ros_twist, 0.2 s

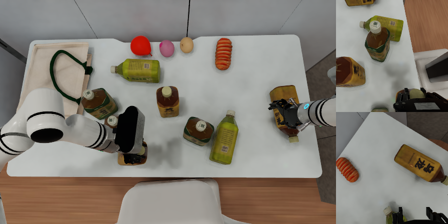R 311 -317 198, 20 5 -98, -78 -60 -19, 53. L 208 99 194, -10 -36 -93, -99 9 7, 30. Camera 155 -6 848, 25 4 -97, -1 -100 -4

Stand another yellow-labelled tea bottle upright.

right_twist: {linear: {x: -0.066, y: -0.115, z: -0.079}, angular: {x: -0.28, y: -0.08, z: 1.13}}
right_gripper: {position: 0.054}
left_twist: {linear: {x: -0.004, y: 0.071, z: 0.044}, angular: {x: -0.12, y: -0.10, z: -0.04}}
left_gripper: {position: 0.000}
